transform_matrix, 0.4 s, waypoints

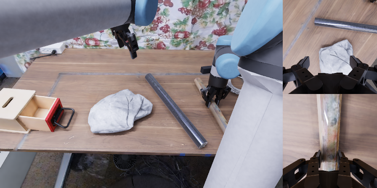R 532 -304 29, -20 -4 -98, 17 -98 1, 31. L 572 78 277, 12 -16 -98, -82 -57 -1, 85. Camera 18 19 621, 69 1 -72, 1 -100 0
right matrix: 0.964 0.174 -0.201 0.532 0.169 -0.985 -0.041 -0.304 -0.205 0.005 -0.979 0.029; gripper: 0.031
left matrix: 0.557 -0.821 0.121 0.572 -0.805 -0.570 -0.164 0.078 0.204 -0.006 -0.979 0.277; gripper: 0.085

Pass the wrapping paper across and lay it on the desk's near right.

right matrix: 0.964 0.174 -0.201 0.532 0.169 -0.985 -0.041 -0.304 -0.205 0.005 -0.979 0.032; gripper: 0.071
left matrix: 0.557 -0.821 0.123 0.572 -0.805 -0.571 -0.164 0.078 0.205 -0.008 -0.979 0.277
